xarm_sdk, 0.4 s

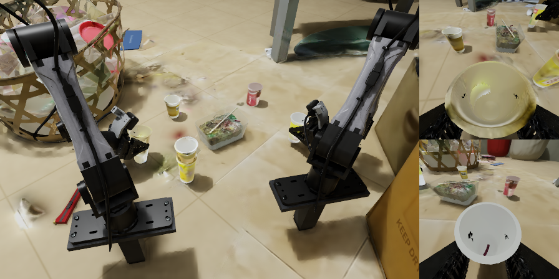R 296 -316 78, 77 54 -34, 58 -81 2, 46. L 332 193 78, 38 -78 -50, -89 -45 3, 63. Camera -331 102 679, 71 -14 -69, -20 -98 0
right.set_servo_cartesian([295.5, -316.3, 78.2, 177.1, -69.9, 38.3])
right.set_gripper_position(415)
left.set_servo_cartesian([331.9, 192.9, 77.6, 176.7, -59.9, -60.3])
left.set_gripper_position(572)

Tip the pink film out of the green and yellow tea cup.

right.set_servo_cartesian([295.3, -316.9, 85.2, 179.4, -69.8, 36.3])
right.set_gripper_position(404)
left.set_servo_cartesian([344.1, 191.7, 87.3, 182.6, -70.4, -66.8])
left.set_gripper_position(558)
